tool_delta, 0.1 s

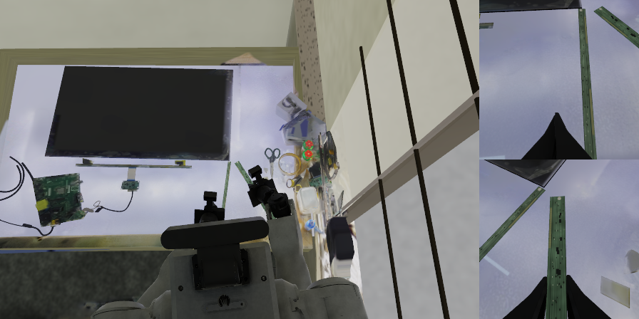R 28 1387 400, -41 73 55, 86 10 50, 19. L -115 1369 318, 6 71 70, 100 1 -9, 0. Camera 1406, -1 94 34, 100 1 0

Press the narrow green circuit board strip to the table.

R501520486495504504493 L512481488499501500500
